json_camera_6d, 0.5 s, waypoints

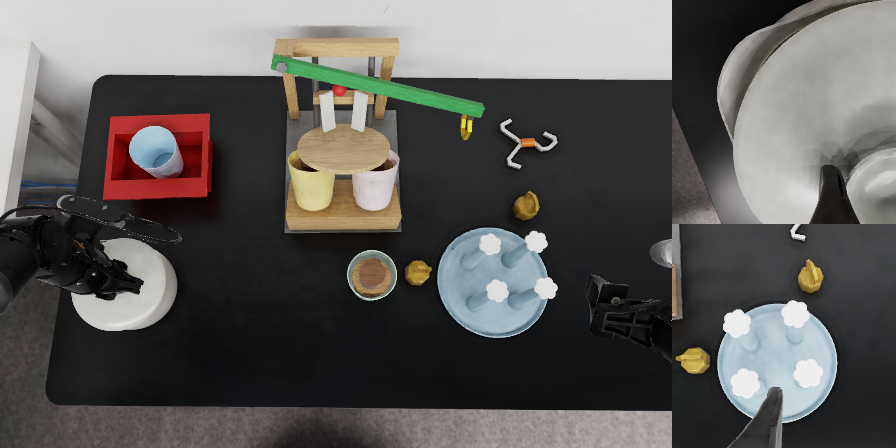R 314 71 535, 6 -28 96, 99 10 -3, 86. L -326 81 743, -2 29 96, 97 25 -6, 38. Camera 859, 0 -28 -96
{"right": {"position": [0.314, 0.071, 0.535], "rotation": [0.093, -0.954, -0.284, 0.994, 0.105, -0.027], "gripper": 0.086}, "left": {"position": [-0.326, 0.081, 0.743], "rotation": [0.261, -0.922, 0.285, 0.965, 0.254, -0.061], "gripper": 0.038}}

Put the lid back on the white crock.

{"right": {"position": [0.314, 0.071, 0.535], "rotation": [0.092, -0.954, -0.285, 0.994, 0.104, -0.028], "gripper": 0.086}, "left": {"position": [-0.326, 0.075, 0.742], "rotation": [0.257, -0.930, 0.264, 0.966, 0.250, -0.060], "gripper": 0.026}}
